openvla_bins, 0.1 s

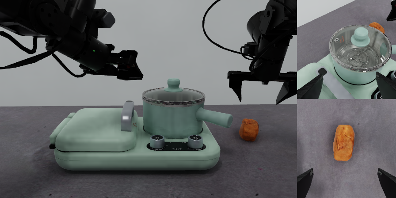R 287 0 700, 10 69 72, 97 8 -22, 88. L -48 -55 611, 60 31 74, 73 16 -66, 72. Camera 312, 0 -97 -25

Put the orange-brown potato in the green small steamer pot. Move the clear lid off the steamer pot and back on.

128 130 137 117 130 130 255 141 122 134 125 137 134 197
